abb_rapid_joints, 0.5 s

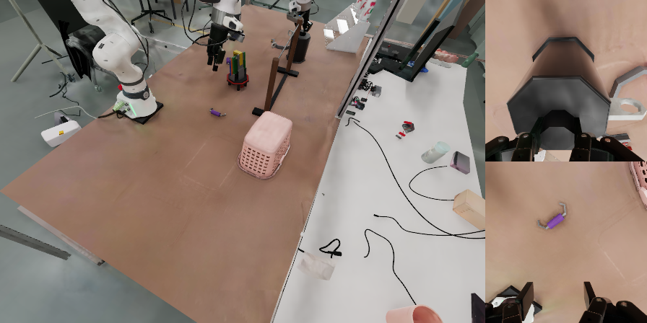R joints 14 -16 19 -134 -7 103 -18, 348 -351 291, -10 -31 -95, 79 -60 11, 63. L joints -26 10 12 -126 26 134 77, 557 463 182, 11 32 -94, -94 33 0, 37. Camera 861 -1149 871, -22 54 -81, 89 44 6
T_ROB_R: MoveAbsJ [13.8,-15.9,18.9,-133.7,-7.4,103.3,-17.5], vmax, fine, tool0;
T_ROB_R: g_MoveTo 62.6;
T_ROB_L: MoveAbsJ [-26.1,9.6,11.9,-125.6,26.4,134.1,77.0], vmax, fine, tool0;
T_ROB_L: g_MoveTo 37.2;

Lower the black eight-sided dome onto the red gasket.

T_ROB_R: g_MoveTo 62.5;
T_ROB_L: MoveAbsJ [-29.5,-1.8,7.4,-128.7,26.1,127.2,82.7], vmax, fine, tool0;
T_ROB_L: g_MoveTo 0.0;
